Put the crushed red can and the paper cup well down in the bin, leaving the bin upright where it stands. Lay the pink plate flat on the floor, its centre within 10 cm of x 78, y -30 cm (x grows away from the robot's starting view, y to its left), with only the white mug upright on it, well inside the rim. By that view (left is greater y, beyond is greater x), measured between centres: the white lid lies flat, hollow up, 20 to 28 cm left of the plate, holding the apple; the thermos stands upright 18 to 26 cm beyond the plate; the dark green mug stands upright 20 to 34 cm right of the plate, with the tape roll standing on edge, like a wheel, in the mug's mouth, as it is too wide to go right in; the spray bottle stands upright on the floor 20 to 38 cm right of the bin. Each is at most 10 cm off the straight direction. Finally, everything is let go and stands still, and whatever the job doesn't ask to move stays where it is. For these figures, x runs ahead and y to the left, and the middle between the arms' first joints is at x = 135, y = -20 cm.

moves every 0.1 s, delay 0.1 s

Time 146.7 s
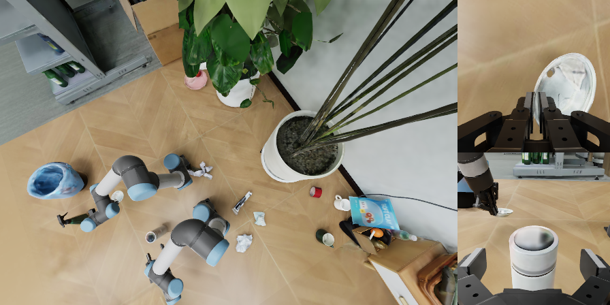C577 R383798167445525580582500557085 L295833228490592538472461588005

L520524385513476507495
L525524394512478507495
L523521417509483506495
L517515445506488504495
L511510468504493503495
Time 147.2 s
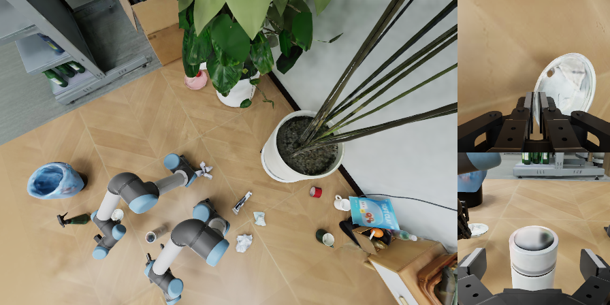C577 R383798167445525580582500557085 L300839197475586544457449574005

L506507484502496501495
L503505493
L501504498
L500503500
L500503500
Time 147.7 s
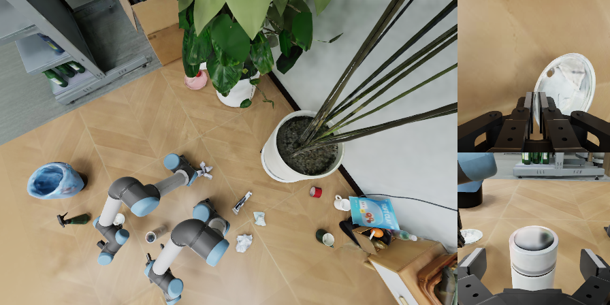C577 R383798167445525580582500557085 L302840193472585545455447572005

L500502500
hold
L500510500
L500526500
L500534500
L501531501
L501523502
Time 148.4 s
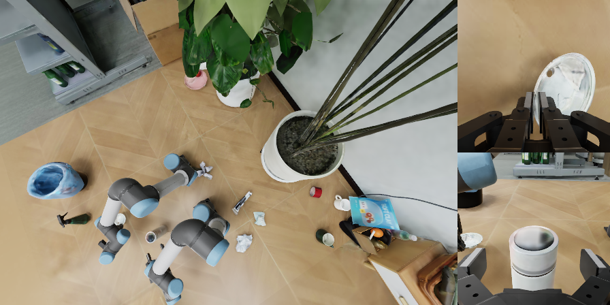C577 R383798167445525580582500557085 L301845193472585545455447572005

L501514502
L501508502
L501505502
L501504502
L501503502
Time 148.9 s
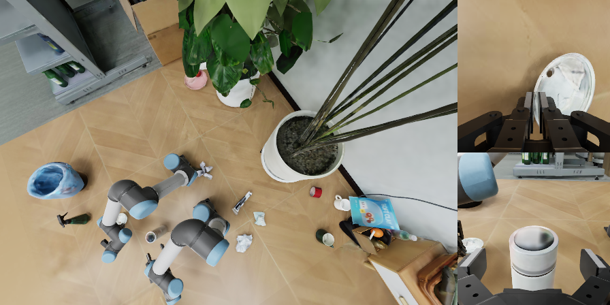C577 R383798167445525580582500557085 L301848193472585545455447572005

L501502502
L501501501
hold
hold
hold
L500500500500500500516
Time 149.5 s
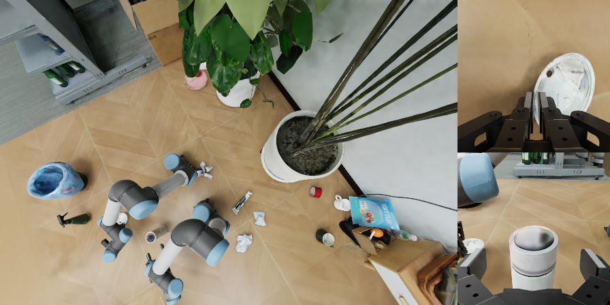C577 R383798167445525580582500557085 L302849194472585545455447572005

L500500500500500500516
L500500500500500500516
L500500500500500500516
L500500500500500500506
hold
